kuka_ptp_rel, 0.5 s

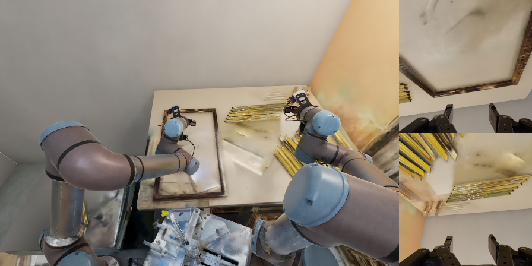R joints 61 -92 126 -181 -73 -10, 607 -490 335, 85 -16 -50, 18 98 0, 56. L joints 46 -58 102 -180 -63 -16, 713 51 173, 78 -12 -61, 22 97 9, 56. Camera -64 -16 940, 66 -1 -75, -3 -100 -2

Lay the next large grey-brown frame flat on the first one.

R: GRIP(56.0)
L: PTP_REL {A1 -4.36, A2 9.21, A3 -7.36, A4 -24.21, A5 13.08, A6 8.51}
L: GRIP(56.0)
